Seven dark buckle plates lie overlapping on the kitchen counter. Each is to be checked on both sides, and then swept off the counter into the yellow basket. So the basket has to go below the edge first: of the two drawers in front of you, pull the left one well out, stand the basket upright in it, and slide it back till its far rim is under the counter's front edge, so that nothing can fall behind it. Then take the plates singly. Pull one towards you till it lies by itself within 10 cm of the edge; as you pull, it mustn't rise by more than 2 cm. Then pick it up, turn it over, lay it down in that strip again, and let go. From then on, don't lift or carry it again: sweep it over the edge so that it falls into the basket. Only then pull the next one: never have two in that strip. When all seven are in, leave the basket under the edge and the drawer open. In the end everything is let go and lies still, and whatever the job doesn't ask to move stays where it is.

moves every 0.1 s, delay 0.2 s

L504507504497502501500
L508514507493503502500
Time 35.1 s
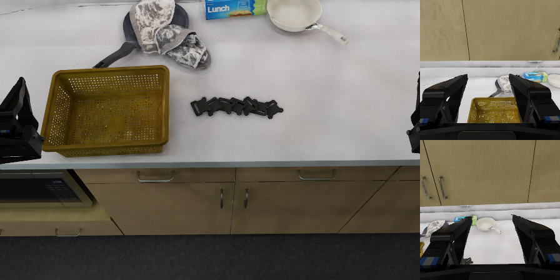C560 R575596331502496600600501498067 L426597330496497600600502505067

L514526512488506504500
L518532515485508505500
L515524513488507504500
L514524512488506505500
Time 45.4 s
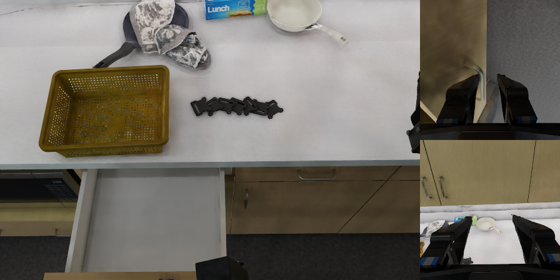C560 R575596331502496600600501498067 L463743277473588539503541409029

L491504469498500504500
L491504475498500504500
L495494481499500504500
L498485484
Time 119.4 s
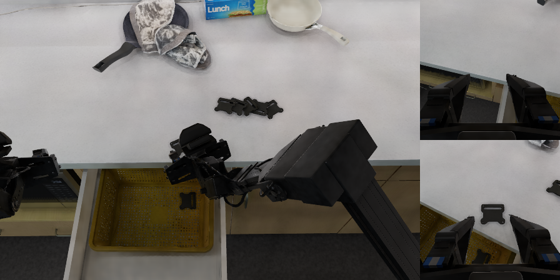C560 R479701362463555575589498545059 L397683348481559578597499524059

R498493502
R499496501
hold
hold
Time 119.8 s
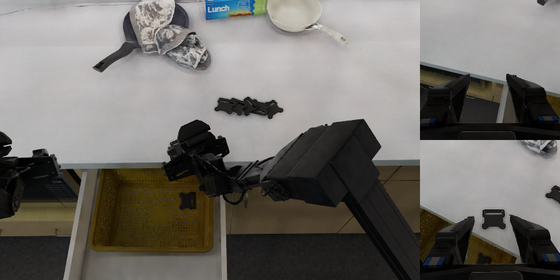C560 R478699363462553576589499545059 L397683348481559578597499524059

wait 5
R500504507498503499492
R499507513496506499492
R498514524493511498474
R500523531489516497479
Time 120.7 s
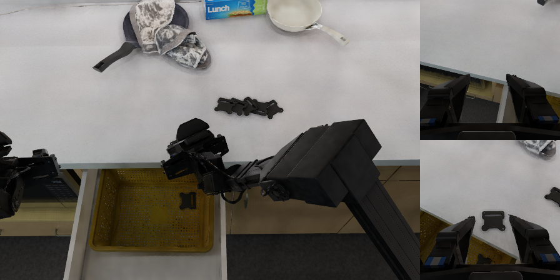C560 R477698365464553576590499544055 L397683348481559578597499524059

R503523522490513498487
R503524522490514500480
R504526528490515498481
R504528523491513499487
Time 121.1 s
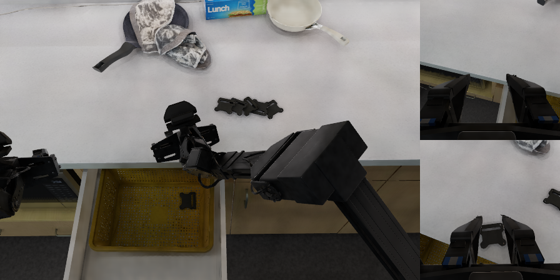C560 R475700373475560576595498532029 L397683348481559578597499524059

R505528513493510501500
R506524505496505501500
R505522501498502500500
R504517497
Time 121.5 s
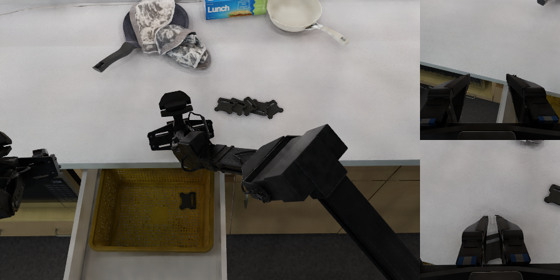C560 R474706380485566574598499521013 L397683348481559578597499524059

R504514494
R502512485
R501512474
R497510466
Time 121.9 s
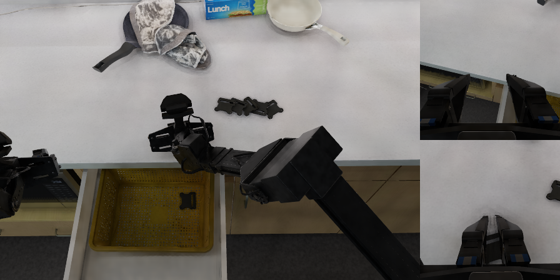C560 R475708380486566574598499519012 L397683348481559578597499524059

R493505464
R492504463
R492505462
R493504463
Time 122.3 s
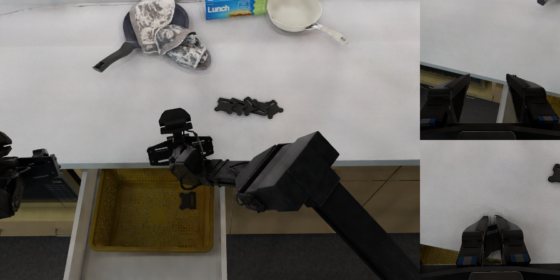C560 R474710371487566574598499518012 L397683348481559578597499524059

R494504463
R495500467
R496495471
R498490482 L513502505500502500500
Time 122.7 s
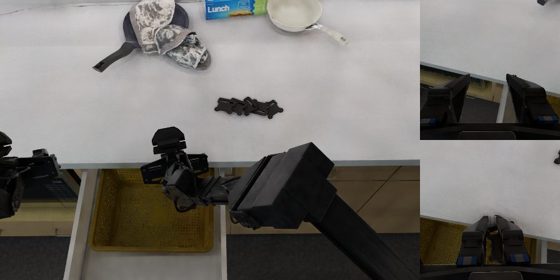C560 R471710359487566574598499519012 L397683348481559578597499524059

R500484493 L528505509500505499500
R503485499 L534506512500506499500
R516487501499501500518 L537506514500507500500
R528486502499501500518 L537505516500506500500
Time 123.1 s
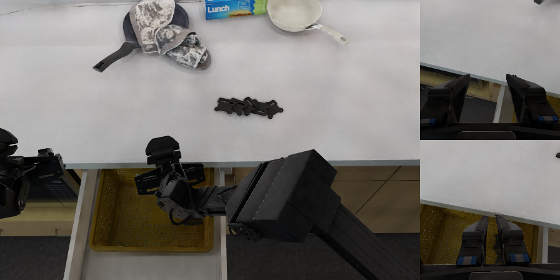C560 R469707353486567573598499520012 L399683348482559578597499524059

R534486504499500500511 L539506517500507500500
R540488507500499500513 L541506517500507500500
R543491508500498500512 L541507516500507500500
R543494508500497499508 L540507516500507500500
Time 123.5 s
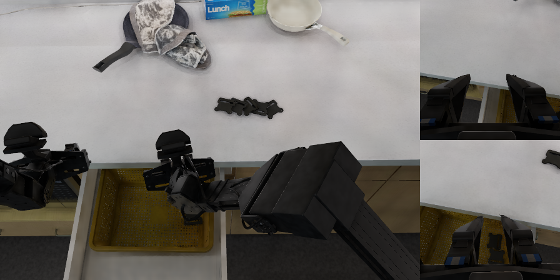C560 R476700353485566573598499520031 L414686354489560579599498515059

R544497508500495499505 L540507516500507499500
R544501508500493499500 L541506517500507499500
R546503508500493499500 L540506516500507499500
R546504507500493498505 L541506517500507500500
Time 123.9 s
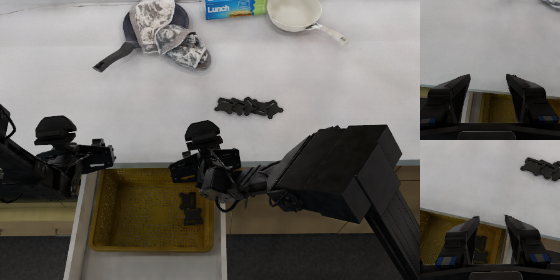C560 R490697357482565574597500524043 L427688359496560580600497508059

R546504507500493498505 L542506517500507500500
R545504506500493498500 L542506516500507500500
R546504507500493499500 L542506516501507499500
R546504506500493499500 L542506516500507499500
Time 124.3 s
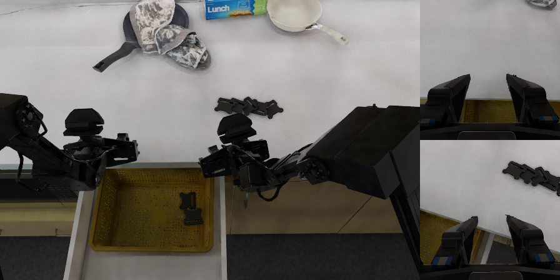C560 R504697360476564573595500532048 L441691364502561579600496501059

R545504506500493499500 L542505517500507499500
R545504505500493499507 L542505516500507500500
R546505504499493500507 L544504517501507500500
R545505504499494500505 L543504516501507499500
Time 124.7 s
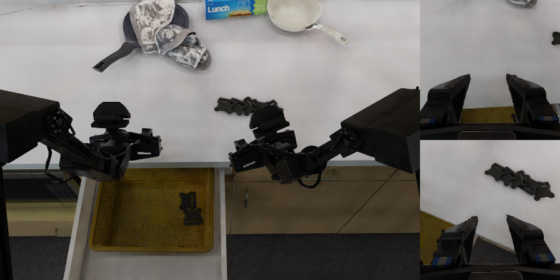C560 R518696364470563572592499540049 L454694369508561578600495494059

R546505504499494499505 L544505516501507499500
R545505503500494499500 L543504517501507499500
R544506502499494500500 L543503516500507499500
R536506501499495500500 L544503516500508499500
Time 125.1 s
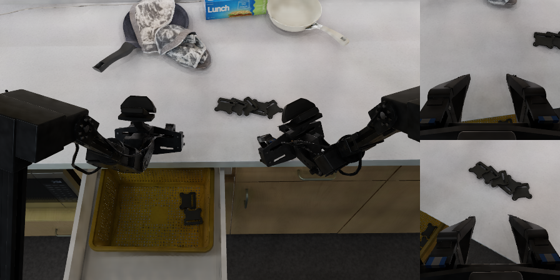C560 R532695368464562570588498547057 L467696374514562578599494487059

R529507499498496500500 L545503517501508499500
R522507499498497500500 L545503517501507499500
R514506500 L543502515501507499500
R509507499 L540500514501507499500
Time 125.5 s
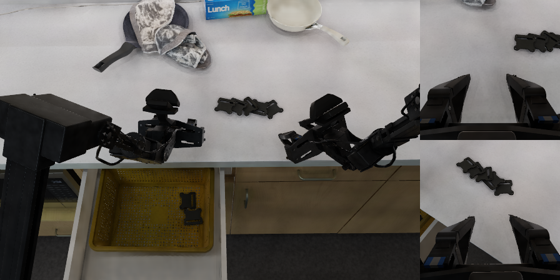C560 R544695369459561568585498553058 L480699379520562576598493480059

R504506497 L534499512501506499500
R504507497 L529497512501505499500
R504508496 L525497510502504499500
R503507497 L518496507502503499500
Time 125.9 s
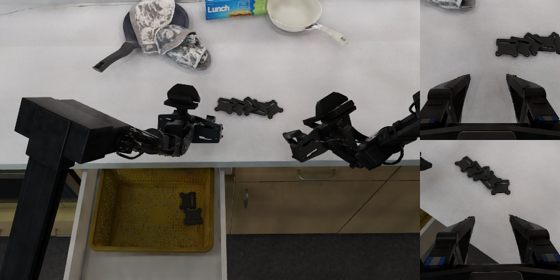C560 R546695370458561567584497554058 L491701383525563574596492474059

R503507497 L516494506502503499500
R502505497 L516494506502503500500
R502503498 L517494506502503500500
R501502498 L517494506502503499500
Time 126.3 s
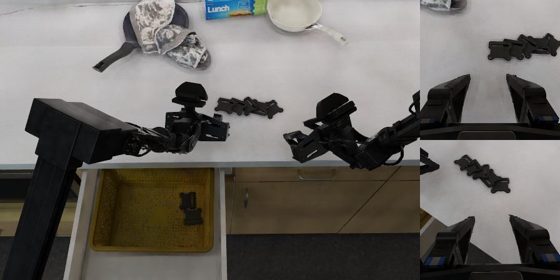C560 R546696370459562567584498554058 L495702384527563573596492472059

R501502499 L517493506501503499500
L516494506
L515493505
L512493504502502499500
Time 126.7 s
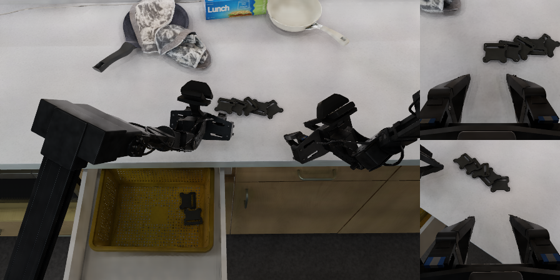C560 R546697369459562567585498553058 L498703386528563572595492470059

L510491504502502499500
L509491504502502499500
L508492503
L508492504
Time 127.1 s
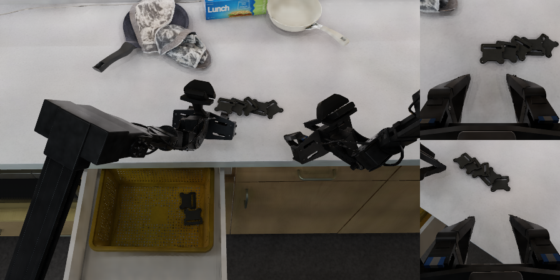C560 R546697369459562567585498553058 L499703386529563572595492469059

L507493503
L505494502
L504495501
L501496502
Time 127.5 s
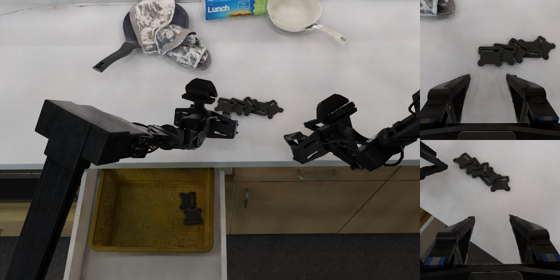C560 R546697369459562567585498553058 L500702386530562572594492468059

L500496502
L500497501
L500497501
L500497501
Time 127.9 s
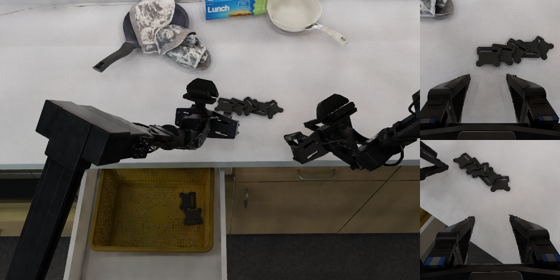C560 R546697369459562567585498553058 L501702386530562572594492468059

L500497501
L500497501
L500498501
hold
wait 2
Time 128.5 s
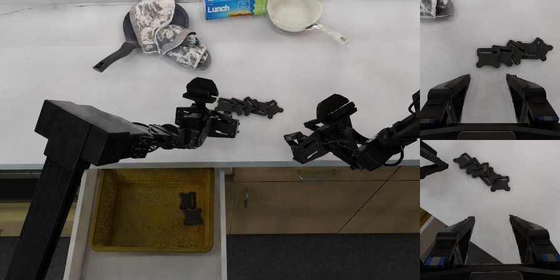C560 R546697369459562567585498553058 L501702387530562573594492468059

L503503510
L507508520
L508513526500500501507
L505520523499500502507
L503519520
L499517514
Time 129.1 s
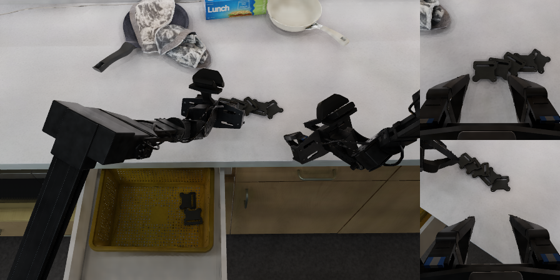C560 R546697369459562567585498553058 L505701393531560574594492467063

L497518510
L496519508
L495518505
L493518503
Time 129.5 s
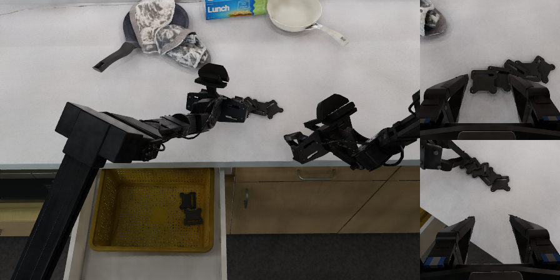C560 R546697369459562567585498553058 L507703399531560573594492467065

L493518501
L492520500
L493517499
L493516499
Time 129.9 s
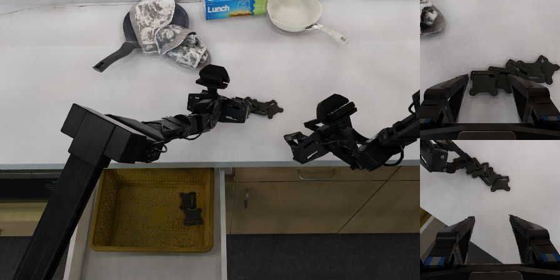C560 R546697369459562567585498553058 L508705400531560573594492467065

L493516499
L493515500
L493512500
L494510501
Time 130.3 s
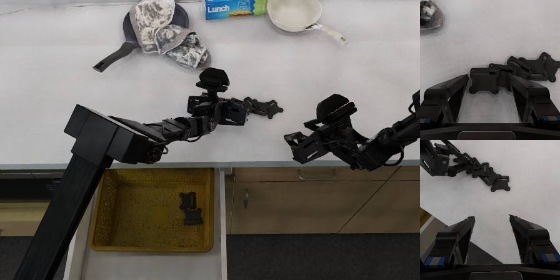C560 R546697369459562567585498553058 L507708399531561573594492466065

L493510500
L493510500
L493510500
L494508500
L494508499
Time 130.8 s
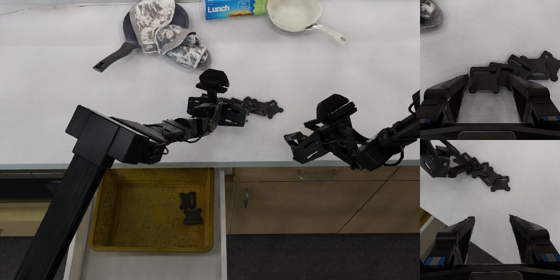C560 R546697369459562567585498553058 L507709399531561573594492466065

L495508498
L495507498
L495507498
L496507497
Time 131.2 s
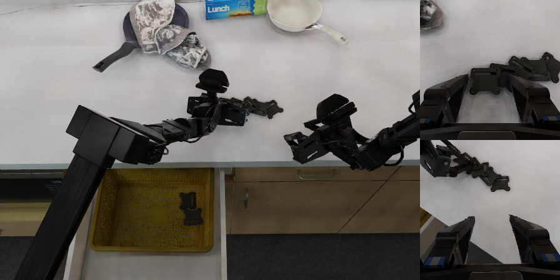C560 R546697369459562567585498553058 L507709400531560574594492467065

L495507498
L495507498
L495507498
L496506498
L495506498
L495506498
L496506498
L495506498
L495505498
L495504498
L495505498498500500467
L495504498498500500467
L497505497498500501479
L499503496499500501484
L499504496499500501484
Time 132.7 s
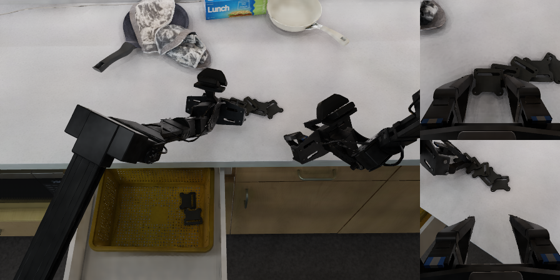C560 R546697369459562567585498553058 L506709401531560574594492467049

L500504495498500501484
L501496498
L502487502
L502489501
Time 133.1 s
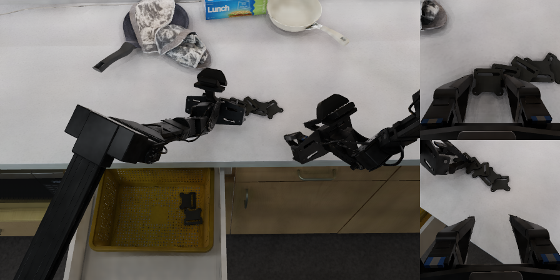C560 R546697369459562567585498553058 L506709401530560574594493467049

L503489501
L504489501
L504489501
L504489501
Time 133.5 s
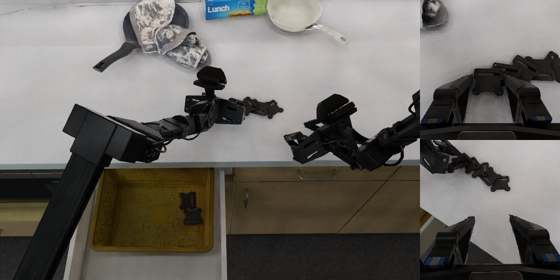C560 R546697369459562567585498553058 L505709400529563572594493468049

L504490501
L504488502
L504490501
L504490502
L504491503
L504494502
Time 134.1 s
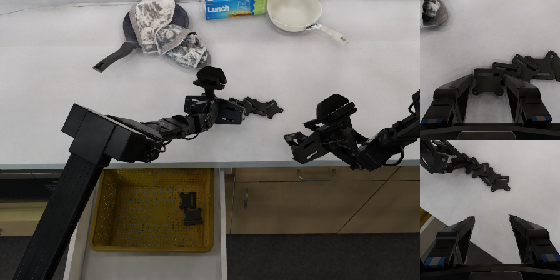C560 R546697369459562567585498553058 L505708400529563572594493468049

L503496501
L503497501
L502498501
L502498501
